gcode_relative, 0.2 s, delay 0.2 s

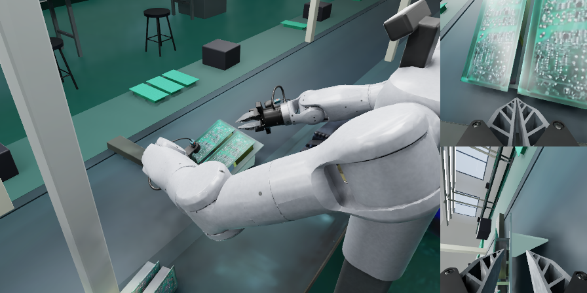R 553 -270 86, 80 50 -34, -13 -40 -91, 26. L 552 -35 33, 25 -71 -66, -97 -13 -22, 0. Camera -56 607 748, 51 -64 -58, -78 -62 0

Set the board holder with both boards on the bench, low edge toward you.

T1 G91 G1 X2.0 Y7.0 Z-1.7 A0.0 B0.0 C0.0 S25.1
T2 G91 G1 X0.8 Y-5.0 Z-5.7
